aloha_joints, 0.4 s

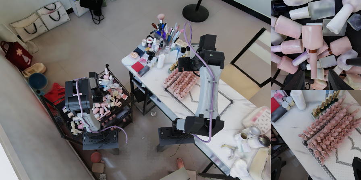R joints -13 74 92 -77 -7 -11, 281 -274 423, 52 0 -86, -1 -100 0, 90. L joints 5 101 46 -36 1 -81, 257 248 96, -1 -1 -100, 100 -8 -1, 29. Camera -176 21 1067, 46 -2 -89, -6 -100 -1
[0.079, 1.763, 0.805, -0.623, 0.011, -1.416, 0.32, -0.227, 1.291, 1.600, -1.348, -0.115, -0.185, 1.00]

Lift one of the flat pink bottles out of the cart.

[0.066, 1.783, 0.764, -0.563, 0.010, -1.439, 0.31, -0.227, 1.291, 1.600, -1.348, -0.115, -0.185, 1.00]
